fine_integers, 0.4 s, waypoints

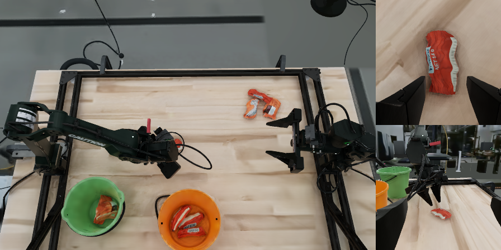R 24 -217 205, 10 99 1, 99 -10 3, 80. L 38 91 52, 32 -35 -88, -76 -65 -2, 37. Camera -288 21 1040, 39 0 -92, -1 -100 0
2371,-21667,20483,-12637,-11676,-13111,7980,3841,9095,5221,26031,-12130,6794,3706

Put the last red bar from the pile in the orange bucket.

2371,-21667,20481,-12644,-11682,-13112,7980,4218,9201,4540,26114,-11804,6874,3737
